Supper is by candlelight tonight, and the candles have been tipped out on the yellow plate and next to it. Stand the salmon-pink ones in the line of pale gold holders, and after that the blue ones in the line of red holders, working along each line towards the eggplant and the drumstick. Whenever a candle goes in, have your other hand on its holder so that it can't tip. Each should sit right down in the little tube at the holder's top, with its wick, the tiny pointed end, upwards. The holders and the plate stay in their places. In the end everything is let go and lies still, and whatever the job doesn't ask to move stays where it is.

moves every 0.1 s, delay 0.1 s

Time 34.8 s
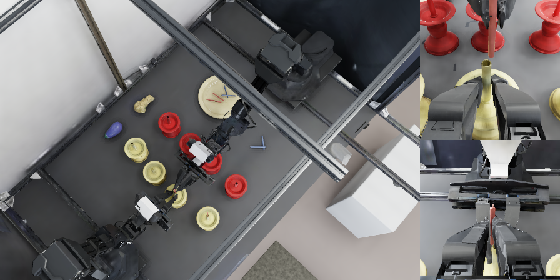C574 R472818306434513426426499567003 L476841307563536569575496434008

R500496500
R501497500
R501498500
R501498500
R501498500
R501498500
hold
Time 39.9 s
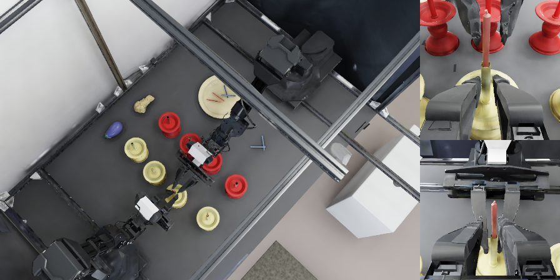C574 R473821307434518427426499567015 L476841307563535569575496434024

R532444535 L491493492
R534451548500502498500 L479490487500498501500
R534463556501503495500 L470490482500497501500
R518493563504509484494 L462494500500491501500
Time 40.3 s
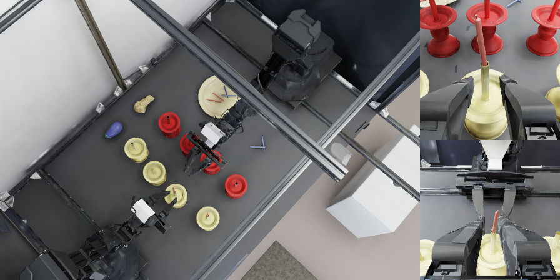C574 R485805321434520428427500568015 L472836304563534570575496434025

R503519569507515476494 L458499519500486501500
R493540571508519469500 L456504532498482502500
R492547570508521466500 L457506534498483502500
R495549568507523465500 L472507531498488501500
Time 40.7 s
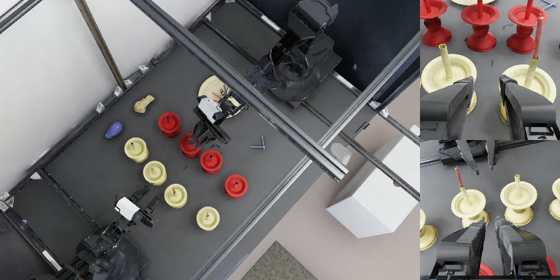C574 R484814344432548445446517582010 L457836313549535580586496449025

R500551568507525464500 L485507529499492501500
R507549569506527462500 L498506520499497500500
R513548570506528461500 L501505514
R521543569505531459500 L500503509
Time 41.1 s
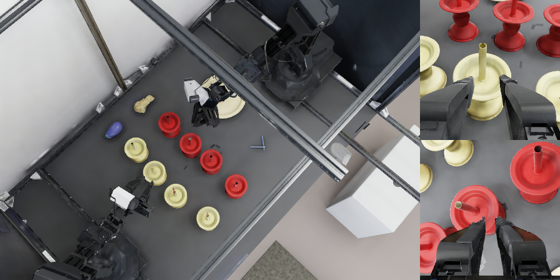C574 R484831368448580470486527595010 L454838321544536582589496454025

R528537567505533459500 L500502506
R535528561505533459500 L499501504
R541522557504533459500 L499501503
R539516545503528464500 L499500503
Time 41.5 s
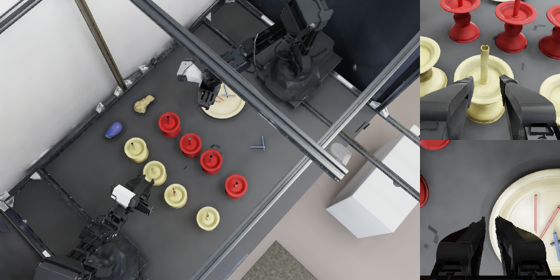C574 R496844393492599490544513589010 L454838322544536583589496455025

R535511536502524469500 L499500503
R522513520501514481500
R509515508501506492500
R502512502500502497500
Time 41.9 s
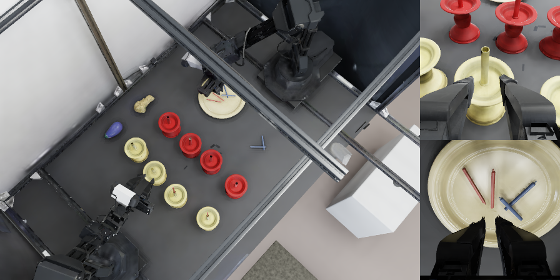C574 R502848401510599491560501580010 L454838322544536583589496455025

R502509500
R503506500
R504505501
R504504501
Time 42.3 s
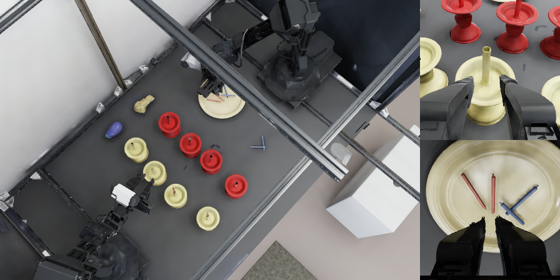C574 R501849400511599491560501580010 L453838322543536583589496455025

R504504501
R504503501
R504503501
R504502501
R502501501
hold
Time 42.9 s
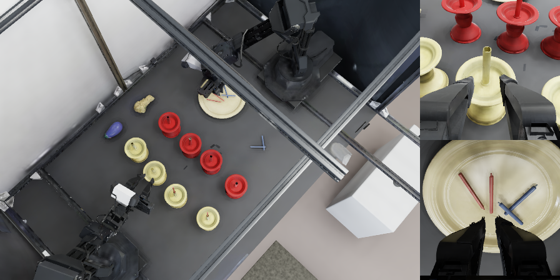C574 R502850401512599491560500580010 L453838322543536583589496455025

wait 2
R497505501 L502502502
R493510503 L503502505
R491514505 L506502508
R488514505 L508503508
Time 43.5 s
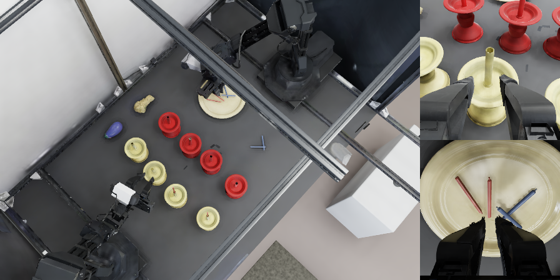C574 R502853401514599491560499580010 L453839324542536583590496456025

R489512503 L509504509
R490509501 L509504509
R492508500 L508503508
R493508500 L507502506
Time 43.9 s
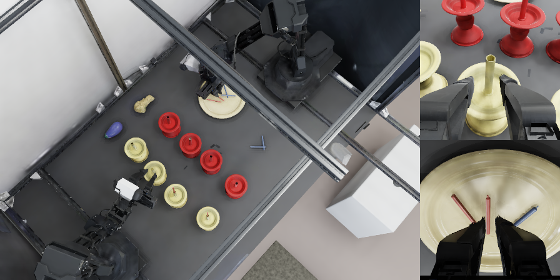C574 R501858402514599491560499580010 L456841328542536583590496456025

R494506500 L506501503
R495505500 L505500501
R496503500 L504500500
R497502500 L503499499
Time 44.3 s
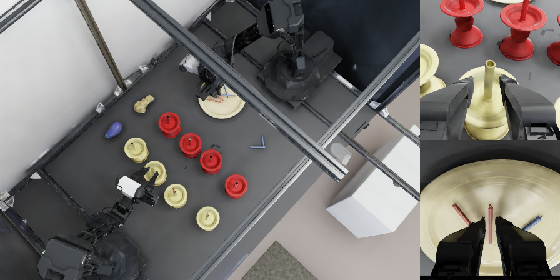C574 R500860402513599491560499580010 L456841329542536583590496456025

R497501500 L503499499
R497501500 L503499498
R497501500 L503499498
R497500500 L502499499
R497500500
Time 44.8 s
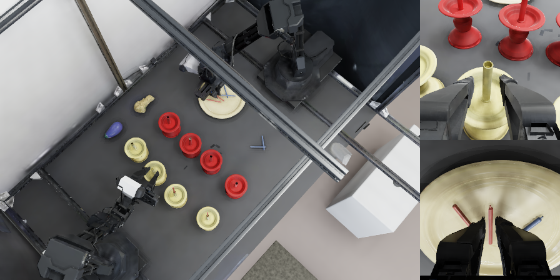C574 R500860402513599491560499580010 L457841329543536583590496456025

R497500500
R497500500
R497500500
R497500500
R497500500
R497500500
R497500500
R497500500
R498500500 L500500500501500500475
R498499500 L500500500501500500475
R498499500500501501490 L500500500500500500488
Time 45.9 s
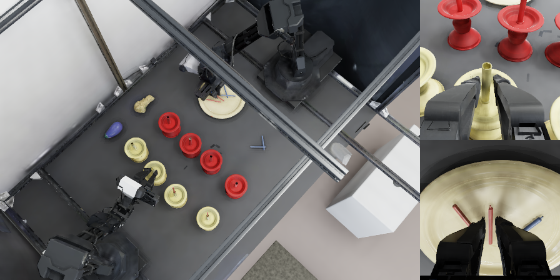C574 R500860402513599491560500580010 L457840329543535583589496455008

R498499500500501501490 L499502499499500501493
L499502499499500500493
L500501500500500500493
hold
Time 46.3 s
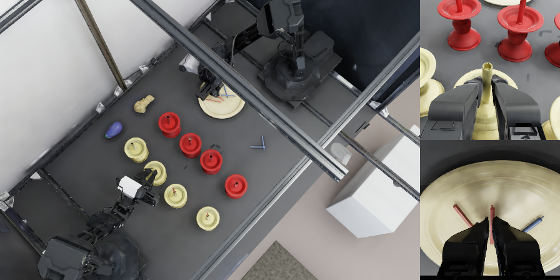C574 R499860402512599491560500580003 L457841329543535583589496455008

hold
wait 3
R498488500
R497476499
R488459493500495508497
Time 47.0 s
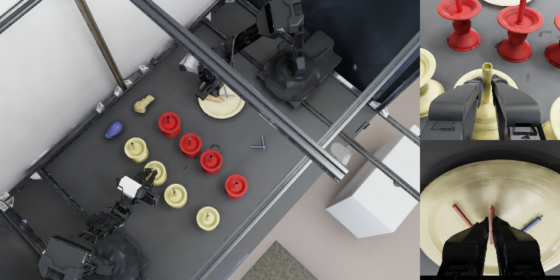C574 R499858403513599491561499579003 L457841329543535583589496455008

R479448488499490515497
R463456473499480529497
R451469461499472539497
R447474450499467545497
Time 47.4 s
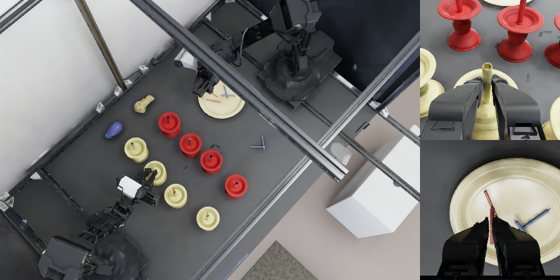C574 R489844396485598490543515589003 L457841329543535583589496455008

R452475445499467546497
R461467440499468547497
R468461437499468547497
R479452434499470547497
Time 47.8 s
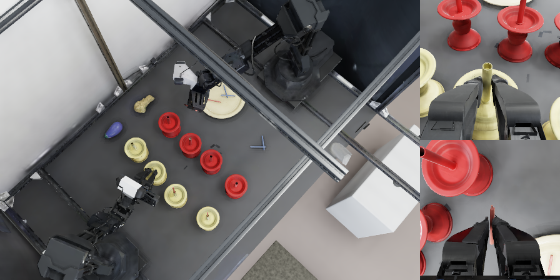C574 R475834376441577475491525596003 L457841329543535583589496455008

R486448433498473546497
R493444433496475544497
R499444434496477542497
R495455434496481536497
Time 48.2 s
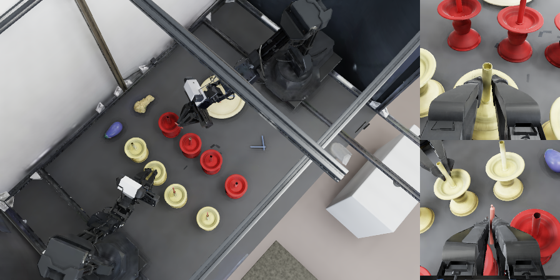C574 R472816354421536451452512587003 L457841329543535583589496455008

R490465433496484531497
R473485440497490520497
R461502448498495510497
R460513459499498504497
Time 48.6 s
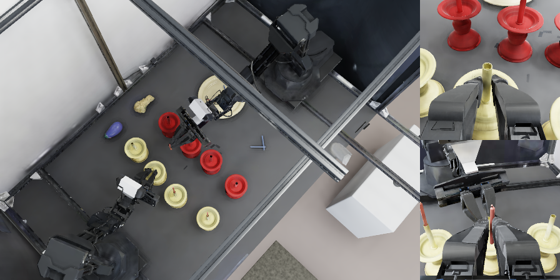C574 R465812335422514439439500579003 L457841329543535583589496455008

R465515466
R476510475
R485504481
R493498487
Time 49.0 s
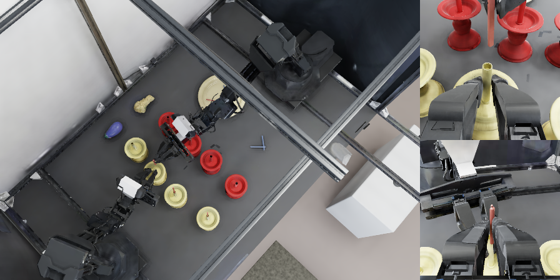C574 R454819327422514439439500579003 L457841329543535583589496455008

R497495490
R499493492
R501492493
R501492494
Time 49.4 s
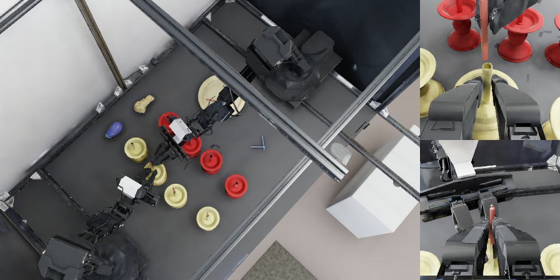C574 R453820326422514439439500579003 L457841329543535583589496455008

R501492494
R501492494
R502494495
R502495497
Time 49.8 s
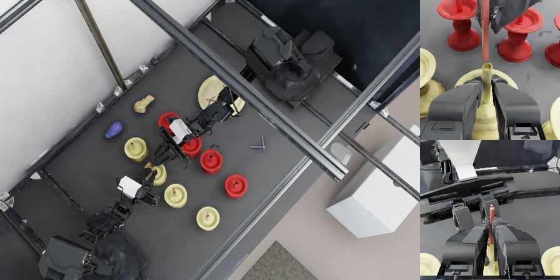C574 R453819325422513439438499579003 L457841329543535583589496455008

R501496498
R500496500
R500496500
R500497500
R500497500
R500498500
R500498500
R500498500
R500498500
R500498500
hold
